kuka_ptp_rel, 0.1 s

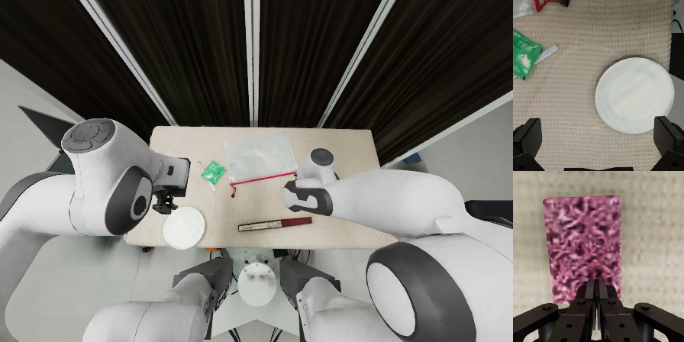R joints 1 15 7 -147 -4 160 56, 435 -183 29, -3 0 -100, -100 -1 3, 1. L joints 0 -40 0 -153 1 112 45, 333 257 307, 0 1 -100, -100 -1 0, 85. Camera 197 10 866, 36 1 -93, 3 -100 0

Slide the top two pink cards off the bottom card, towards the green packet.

R: PTP_REL {A1 0.05, A2 0.36, A3 -0.08, A4 0.07, A5 -0.09, A6 0.31, A7 0.00}
R: GRIP(0.2)
